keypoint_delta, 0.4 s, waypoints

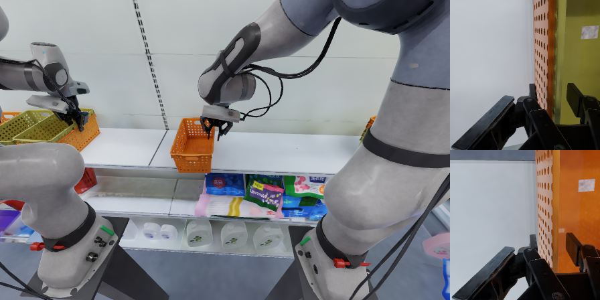R -49 509 638, -19 98 -5, -98 -18 2, 38. L -675 498 692, -19 98 -3, -98 -19 11, 40. Camera 622, 0 68 74, 100 0 0

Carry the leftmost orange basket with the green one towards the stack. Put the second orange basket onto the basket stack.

R497501503461493500536507499 L498506501539507494461492504
